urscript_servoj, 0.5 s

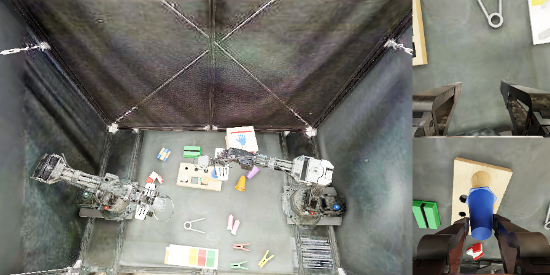R joints -19 10 5 7 59 -28, 127 -30 153, -2 28 -96, -99 -10 -1, 31. L joints -12 -36 51 1 54 -2, -49 240 150, -6 -33 -94, -98 21 -1, 53. Camera -231 -4 1239, 44 2 -90, 3 -100 -1
servoj([-0.3290, 0.1811, 0.0934, 0.1266, 1.0212, -0.4817]) # right
rq_move(104) # right
servoj([-0.2173, -0.6235, 0.8921, 0.0119, 0.9469, -0.0295]) # left
rq_move(0) # left

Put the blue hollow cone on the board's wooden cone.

servoj([-0.3300, 0.2138, 0.1219, 0.1300, 0.9786, -0.4880]) # right
rq_move(255) # right
